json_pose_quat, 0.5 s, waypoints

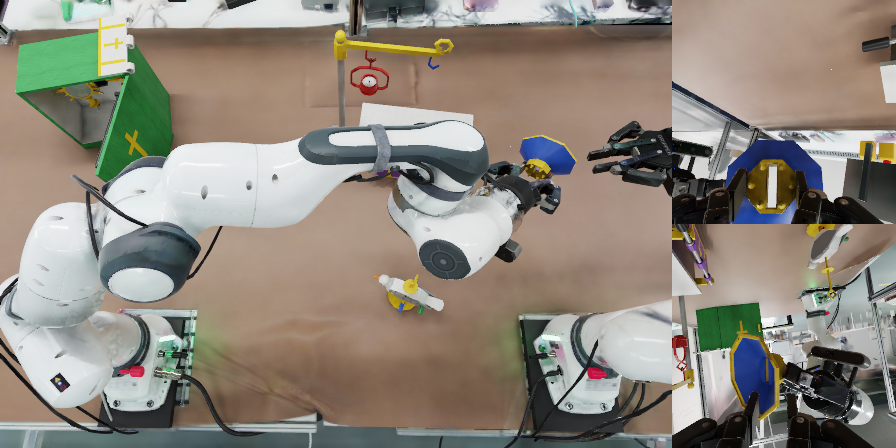R 307 -443 372, -10 97 -21, -99 -7 14, 24. L 298 -334 351, 59 -65 -48, 62 75 -24, 42. Camera -38 26 1051, 32 2 -95, 0 -100 -2
{"right": {"position": [0.307, -0.443, 0.372], "rotation": [0.386, -0.537, 0.561, 0.498], "gripper": 0.024}, "left": {"position": [0.298, -0.334, 0.351], "rotation": [0.432, 0.233, 0.828, -0.270], "gripper": 0.042}}

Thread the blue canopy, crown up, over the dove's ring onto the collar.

{"right": {"position": [0.306, -0.445, 0.372], "rotation": [0.389, -0.536, 0.560, 0.498]}, "left": {"position": [0.292, -0.329, 0.351], "rotation": [0.426, 0.203, 0.838, -0.274], "gripper": 0.002}}
